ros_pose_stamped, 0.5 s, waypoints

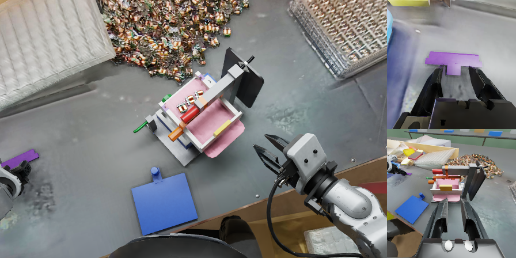R 241 -120 178, 66 63 -40, 69 -72 0, 22. L 214 402 15, 50 27 -82, 49 -87 2, 44. Camera 107 3 718, 28 0 -96, 2 -100 0
right_pose: {position: {x: 0.2413, y: -0.1201, z: 0.1784}, orientation: {x: -0.777, y: -0.313, z: -0.507, w: 0.204}}
right_gripper: {position: 0.0223}
left_pose: {position: {x: 0.2142, y: 0.4023, z: 0.0155}, orientation: {x: -0.923, y: -0.246, z: -0.290, w: 0.067}}
left_gripper: {position: 0.0437}

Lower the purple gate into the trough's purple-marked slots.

right_pose: {position: {x: 0.2412, y: -0.1195, z: 0.1785}, orientation: {x: -0.777, y: -0.313, z: -0.506, w: 0.204}}
right_gripper: {position: 0.0220}
left_pose: {position: {x: 0.2024, y: 0.4074, z: 0.0086}, orientation: {x: -0.928, y: -0.240, z: -0.273, w: 0.084}}
left_gripper: {position: 0.0440}
